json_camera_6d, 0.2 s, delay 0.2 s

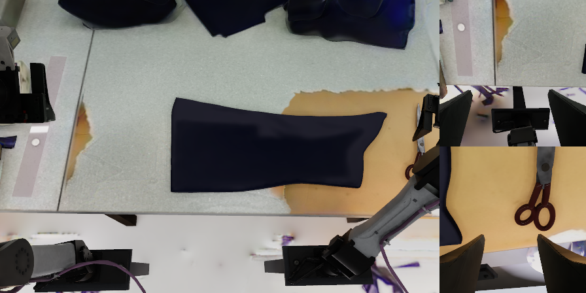R 560 -20 834, -5 33 94, 96 28 -5, 61. L -369 -63 593, -4 -13 99, 100 -1 4, 87. Camera 852, 4 -37 -93
{"right": {"position": [0.560, -0.020, 0.834], "rotation": [0.278, -0.902, 0.329, 0.959, 0.278, -0.050], "gripper": 0.061}, "left": {"position": [-0.369, -0.063, 0.593], "rotation": [-0.005, -0.992, -0.127, 0.999, -0.009, 0.035], "gripper": 0.087}}

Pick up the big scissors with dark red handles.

{"right": {"position": [0.600, 0.006, 0.862], "rotation": [0.286, -0.884, 0.370, 0.957, 0.282, -0.066], "gripper": 0.059}, "left": {"position": [-0.369, -0.063, 0.593], "rotation": [-0.005, -0.992, -0.127, 0.999, -0.009, 0.035], "gripper": 0.087}}
